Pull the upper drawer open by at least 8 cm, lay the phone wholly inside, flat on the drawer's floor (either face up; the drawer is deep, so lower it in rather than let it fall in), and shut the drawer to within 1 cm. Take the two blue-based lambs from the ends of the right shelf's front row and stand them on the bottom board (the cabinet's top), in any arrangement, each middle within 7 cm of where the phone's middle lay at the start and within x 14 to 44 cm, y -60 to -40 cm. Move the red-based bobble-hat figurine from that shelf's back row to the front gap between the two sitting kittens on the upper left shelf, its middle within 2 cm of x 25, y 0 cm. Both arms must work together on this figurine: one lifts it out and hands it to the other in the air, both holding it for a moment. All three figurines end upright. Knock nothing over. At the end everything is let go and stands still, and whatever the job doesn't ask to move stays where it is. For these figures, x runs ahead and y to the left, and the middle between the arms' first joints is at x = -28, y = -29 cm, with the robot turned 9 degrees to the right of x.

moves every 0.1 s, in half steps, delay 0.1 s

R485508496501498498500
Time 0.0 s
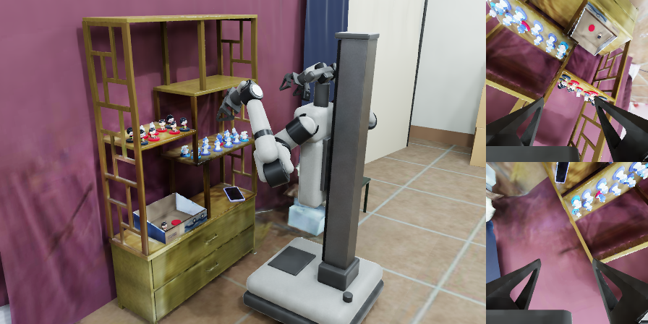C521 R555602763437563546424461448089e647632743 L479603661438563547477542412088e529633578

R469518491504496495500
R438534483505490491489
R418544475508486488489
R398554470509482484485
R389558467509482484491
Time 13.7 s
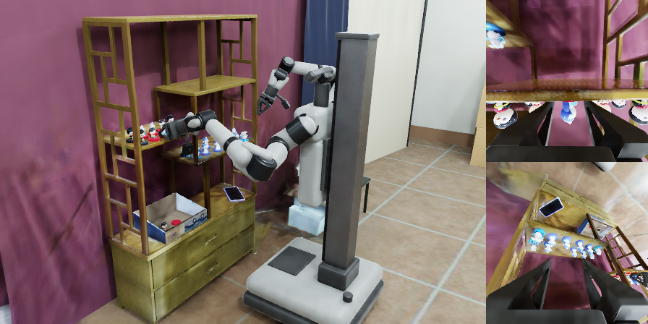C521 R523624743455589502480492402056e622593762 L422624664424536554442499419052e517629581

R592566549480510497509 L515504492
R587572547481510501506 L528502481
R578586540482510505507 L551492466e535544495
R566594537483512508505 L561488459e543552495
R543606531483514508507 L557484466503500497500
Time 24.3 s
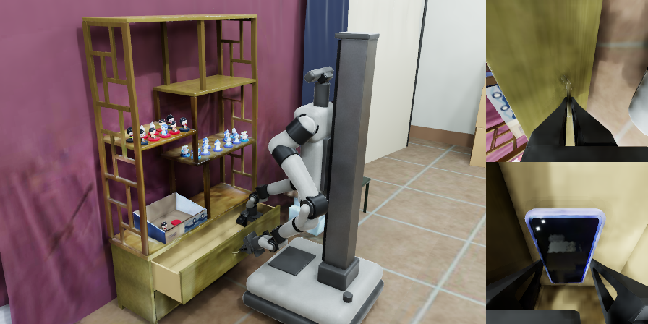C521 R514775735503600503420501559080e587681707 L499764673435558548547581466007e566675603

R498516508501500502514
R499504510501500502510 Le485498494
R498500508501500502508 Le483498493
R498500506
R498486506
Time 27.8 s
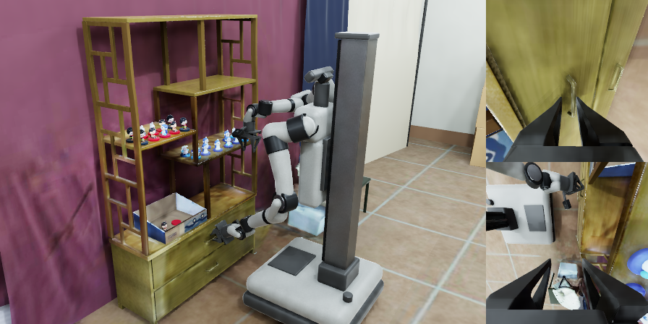C521 R509665733501600496418503557053e584611765 L465762698434556549545583467024e542681626

R505428616547476482500 L521494485
R502430611538478484500 L536486475
R506440597530482483500 L548482470497500495500e547496449
R508460569518488486500 L558508464493500490500e545496457
R507470548511492491500 L559530460489500487500
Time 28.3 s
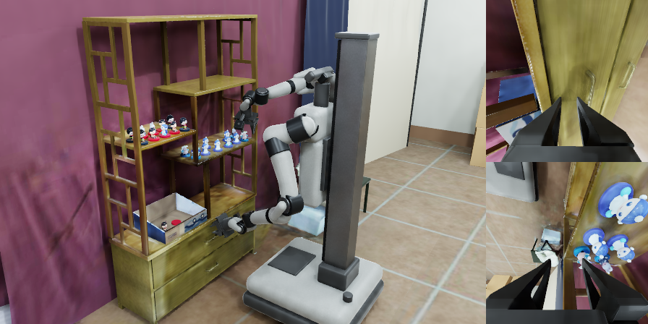C521 R509650758511594532408497539053e587586761 L465751698431550551541586471026e547680619

R508486525504496493500e506472487 L549542466490502485500
R507496512e503480490 L537540479491502487500
R500496508 L531540484491500487500
R497496503 L531540486491500487500
R495496503 L529540485491500487500
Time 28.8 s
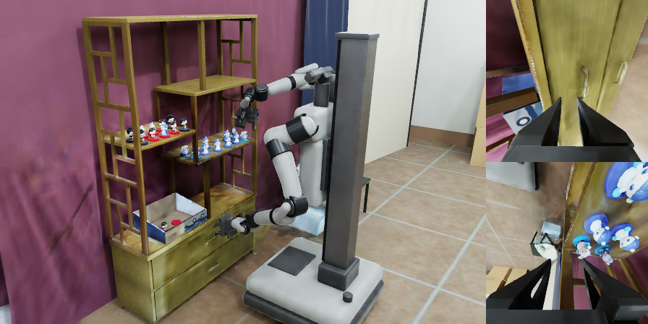C521 R511647762514593535407501536053e588582759 L468750695431552551541586469026e550680615

R497496503 L529540485493500488500
L524530488494500490500
L519520493498500493500
L507510498
L501504498
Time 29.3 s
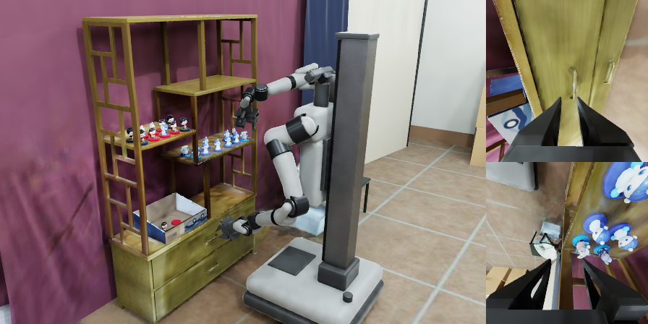C521 R510647762514593535407500536053e588582759 L472755693434557549546582467026e551680615

hold
hold
hold
R491506510502506501500 L504492501502504492500
R482510520500512500500 L506484502502506486500
R473518530500520500500 L512466501503510474500
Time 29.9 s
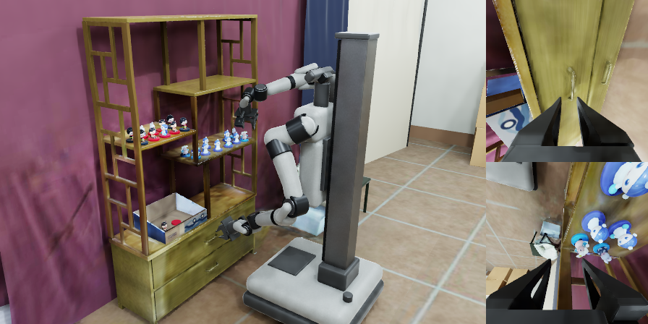C521 R509647764514593535408500538053e587582759 L472754694436559550549581467026e550679613

R469524535502524499500e447502483 L516458496504512464500
R480536526499520498500e457500484 L517444499504514455505
R484534514496510501500 L520438502504514449505
R490530507495504505500 L521428508502512449506
R501538504491502504500 L520426510498510448500
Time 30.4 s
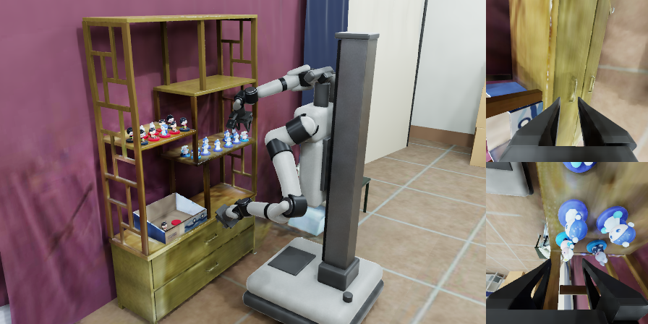C521 R503652771518593532414498552053e579583757 L476741695468575558573559464030e546674603

R510542501489502503500e504504501 L521420514492506446507
R509534505491502504500e504496499 L514412516485502448506
R503514505 L513396527482500453505
L519392528477500454500
R500500500500500500492 L535386531471498461507
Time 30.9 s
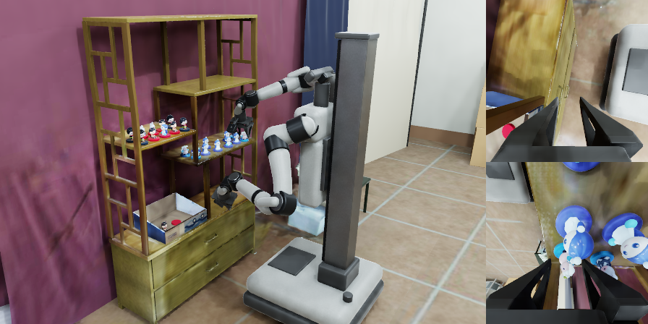C521 R504660772516595526415500552053e579585757 L484720697511587548590512458037e534670603

R500500500500500500492 L536380529465498469506
R500500500500500500483e494484490 L530376521463500490508e347398536
R500500500500500500483e495482488 L517378513462500508506e339352542
R499496502502500501483 L493380502465504528508
R497500497500498500483 L468382504471508538506
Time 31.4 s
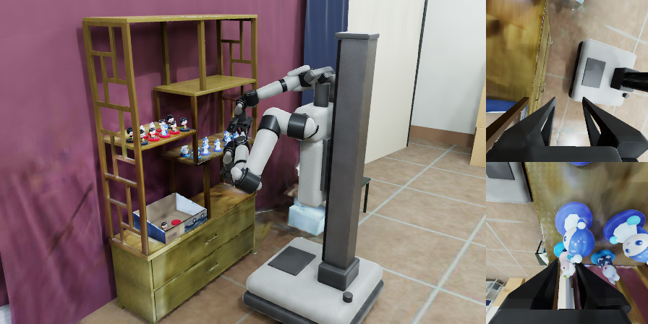C521 R505660773516595526415500553027e579583756 L497694702528594518590481460047e504649613

R501492496500500500484 L445386503473514544500
R501480496500500500486 L432386504472520548500
R508470488500500500492e505466483 L422390505475526547500
R517468476499500498492e509460482 L419390509476530543500
R517472478500500500492 L411400500473534536500
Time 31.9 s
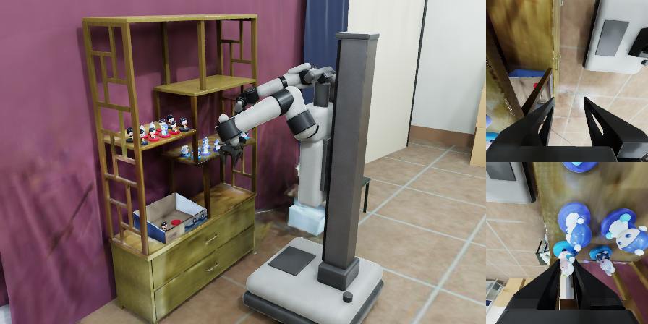C521 R505656771516595526415500553022e580580755 L485670701493599490585501447050e489607626

R516480481 L408404495472538532500
R516492494 L413414492475534522500
R510498501 L425428487477526514500
R508502500 L445450489483516508500
R508504500e497484487 L464464494488512505500
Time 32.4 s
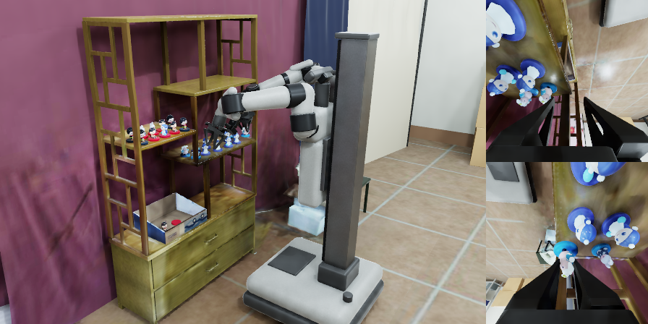C521 R506652768515595527414499552022e581576754 L465650700468592476565503424050e493586628

R508504500e497484487 L485484496493506502500e513474506
R501498504 L497494497e509482507
R498496501 L497496503
L500496508
L498496506
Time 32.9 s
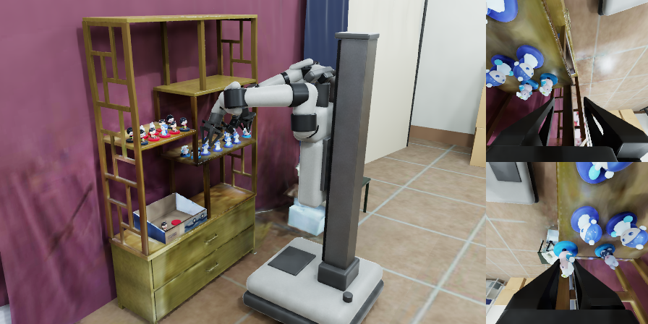C521 R507652767516595526415500553022e581575752 L462648698467590472563499423050e495581628

L497494503
R502504499 L497496503
hold
hold
hold
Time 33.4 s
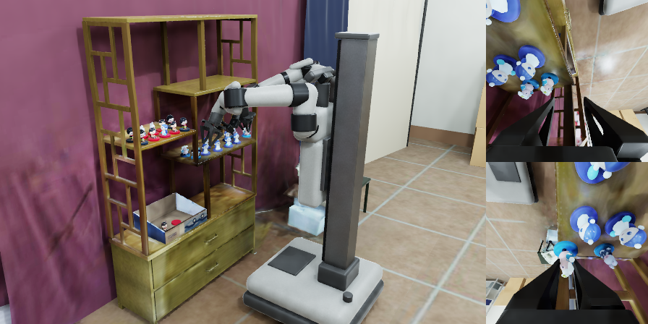C521 R507653767516595526415500553022e582574752 L461647699466590472563499422050e495581629

hold
R511502489501494498490 L486502506499496502500
R523502477501490498490 L473506513497490503500
R540510459501480496490 L459514522494484507500
R552516454502474494490 L453520526492480506500e500502575
R551536460502472494490 L461530520495482503500e503504565
R538546469503472497490 L472532517498488501500
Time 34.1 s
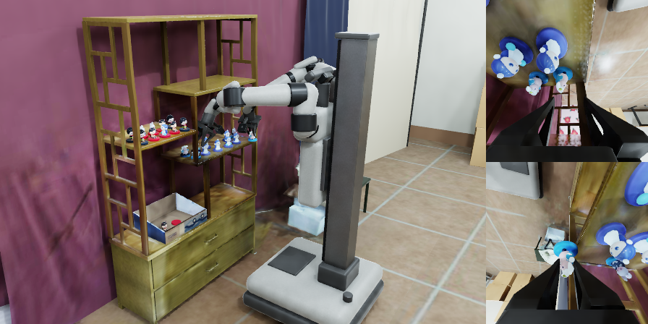C521 R515656759515595529408503539022e586572752 L451650703466587465572500431050e494583638

R529576477504468499490 L485530508503494497500
R525600476504462499490 L492538498506498493500
R522620479502460499490 L501544490507500491500e499504498
R515624477500458500490 L500542485505498491500e502496499
R500620485499460502490e478574527 L497522489
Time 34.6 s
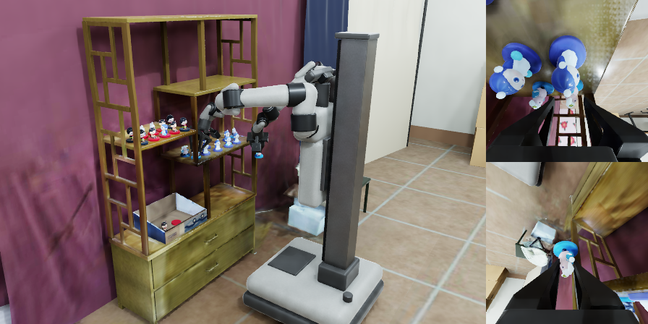C521 R522678755505593537400502508022e587579755 L448658704470590467575501434050e494585643

R492618500502462501490e477580525
R474616518502466501490 L504500501500500500492
R463616523500466500490 L504502501500500500492e510484509
R448608531499466502490 L502502501500500500483e511480511
R448606531499466502490 L498498499500500500483
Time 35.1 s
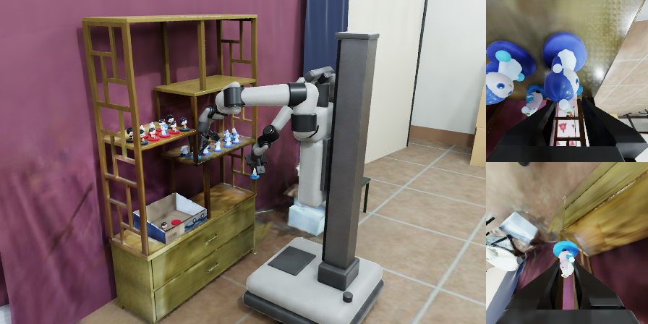C521 R515707759491592538403501474022e579596759 L448659704471590468575501434040e494584643

R451592526499470502490 L500500500500500500483
R455578519499474502490e476574495 L501502498500500500483
R466556509499482502490e487558496 L502490499500500500484
R482542505499490502490 L506476502500500500485e516470509
R495526496500494500490 L518468501500500500492e521462506
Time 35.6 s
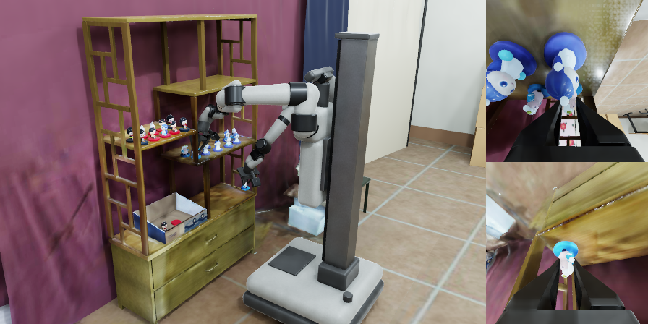C521 R504725767481591536411500454022e572611758 L448658704471590468575500434023e495582644

R495508495 L528466504501502502492
R495500495 L532474503502502501492
R497502497 L526484495
R497502497 L510494488
L503498490e509488505
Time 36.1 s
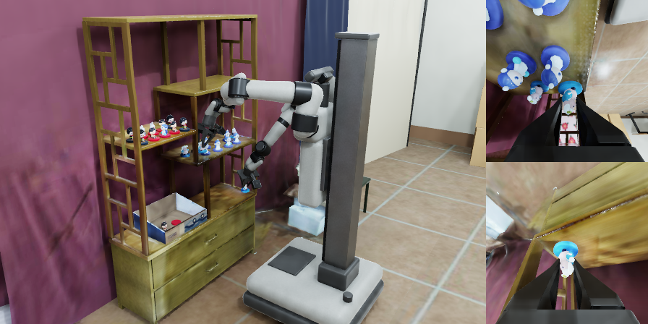C521 R504727767481591536412500453022e571613757 L454652705470590469574501432023e499576644

L502502494e509490507
L497498497
hold
hold
hold
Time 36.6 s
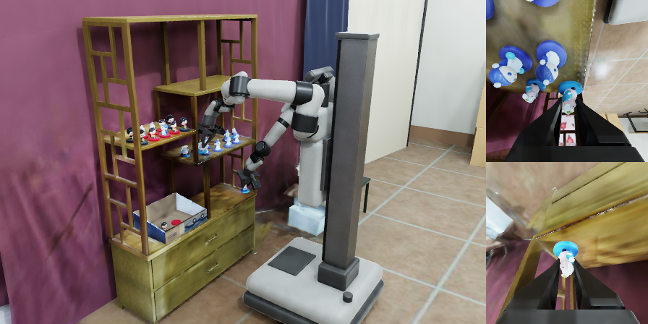C521 R504727767480591536412500452022e571614757 L455652704471590468575501434023e500574643

hold
hold
hold
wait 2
R492506506
R484516512
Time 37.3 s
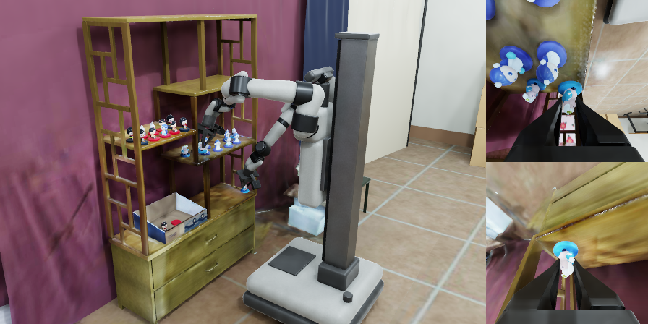C521 R503727767480591536412500452022e571614757 L455652704471590468575501434023e500574644

R482524512
R481530507498498501490
R488530499 L517500499498506499490e512484501
R495526496 L536498498496514499490e516476494
R500514494498498499523 L566498502494530498490
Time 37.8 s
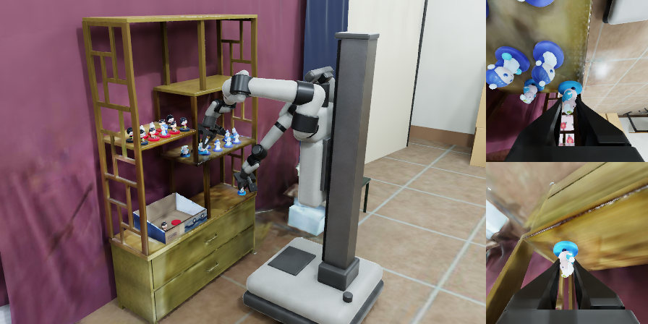C521 R500733770480591537412500453022e568619755 L456653703471590468574500432023e501573643

R499504496498498499523 L586500505494538498490
R497498497498498501517 L588518504492542500490
R496496499 L581532508492542500490
R506490485 L574558525492548498490
R516484471 L566578537494552498490
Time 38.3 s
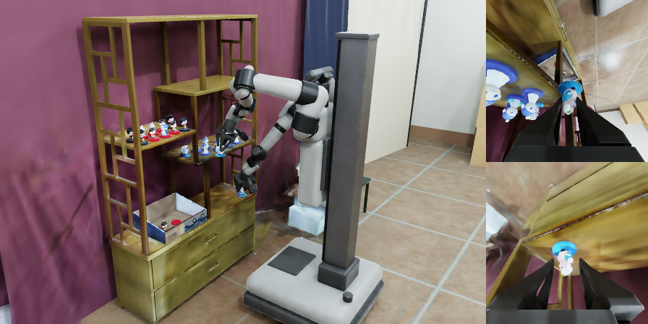C521 R500734769480591535412499452043e568620755 L477657705461588474546494411023e504569642

R536478454 L561598548498554499490
R549472451 L560616546497554497490
R575474461 L551616554499552498490
R593476472e559474527 L539614561501552498490e475580551
R609476497505508497500e573474529 L527612568501550496490e476588547
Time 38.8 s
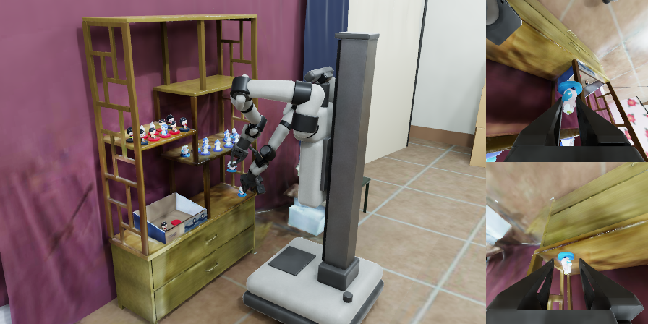C521 R510729756478592534413497450043e574614758 L489681718451587494501494400023e501580654

R614476517509514498500 L519614567501546496490
R622474540511518499500 L506608574503544497490
R614464561513520504500 L505604580503546497490
R612458577517522507500 L500602583505544497490
R613460571515522506500e598468506 L500602583505544497490e512598541
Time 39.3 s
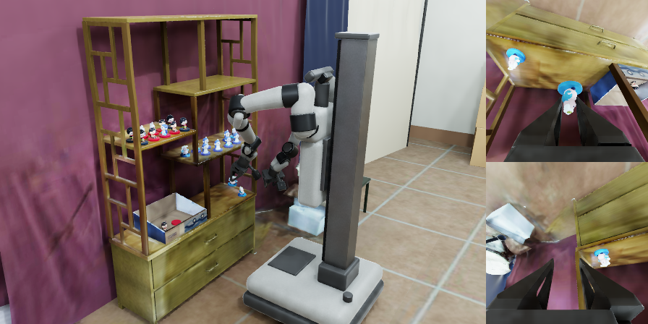C521 R539723762482588543408500461043e591607763 L488707737454587516460496408023e499600667

R603464562513520506500e597476502 L502598584503544497490e520600541
R600472557512522503500 L504592582503542497490
R581484537508516500500 L505574570505534497490
R552488521504510501500 L512560555504526495490
R516490509e534500497 L511544534502514494490
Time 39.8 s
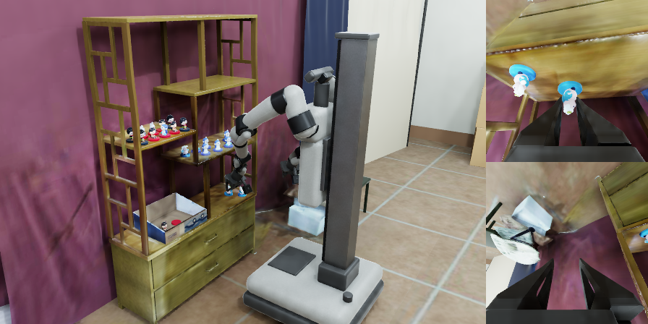C521 R561716775487583555403501475043e609600763 L483728756462586534431498428023e505620677

R504494501e530506498 L507534519
R511502497 L510522507501502498524
R521508493 L510510501499502498524
R509502496 L508504500499502498517
R507502496 L508502500
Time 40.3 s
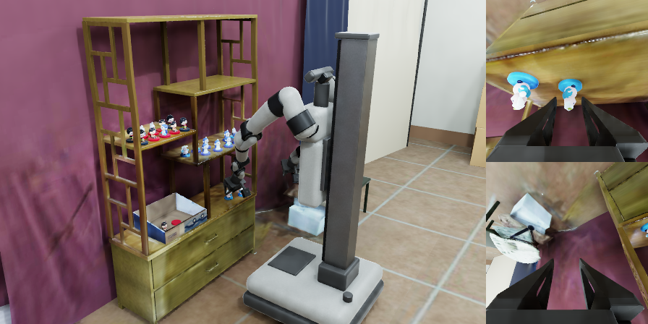C521 R561714776485582556403498476043e613601762 L483733759465586536428500431044e510626681

R507502498 L513496491
R506502500e517508499 L520492481
R504502499e517508499 L529484464
L522476450
L535472435
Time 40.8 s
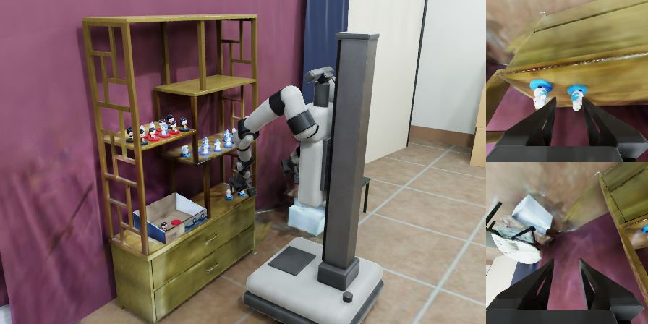C521 R562715776486582555403499476043e615601762 L492731756468587537426502432044e506623677

R498498501 L542466431e457462445
L539468434e464470449
L529474440
L516478459
L513486468
